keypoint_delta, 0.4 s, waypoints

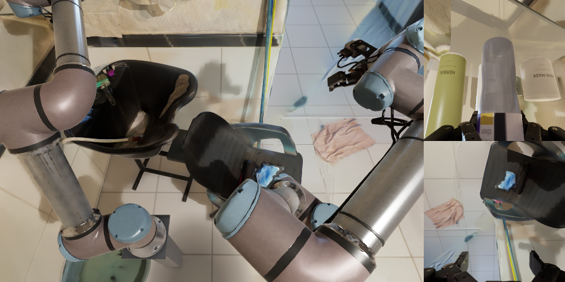R 411 571 558, -1 90 45, -100 -2 2, 88. L -678 377 987, -40 41 82, -90 0 -44, 56. Camera 1689, -2 84 54, 100 2 0

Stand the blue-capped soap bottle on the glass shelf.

R500500500 L500509500472499486528498514
